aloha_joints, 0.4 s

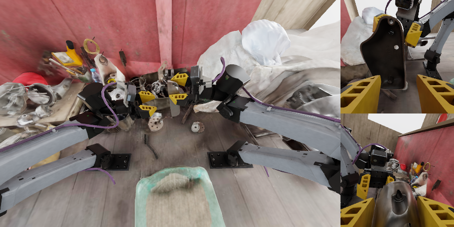R joints 35 63 35 35 -50 -13, 196 -21 360, 10 99 8, 94 -12 32, 55. L joints -30 51 24 26 51 4, 176 59 304, 16 -99 -2, -99 -15 -5, 48. Camera -81 -7 618, 54 0 -84, -2 -100 -1
[-0.527, 0.895, 0.419, 0.447, 0.887, 0.069, 0.52, 0.605, 1.100, 0.616, 0.618, -0.867, -0.226, 0.60]

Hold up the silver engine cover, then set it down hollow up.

[-0.556, 0.949, 0.401, 0.587, 0.920, 0.055, 0.51, 0.597, 1.074, 0.608, 0.724, -0.893, -0.226, 0.16]
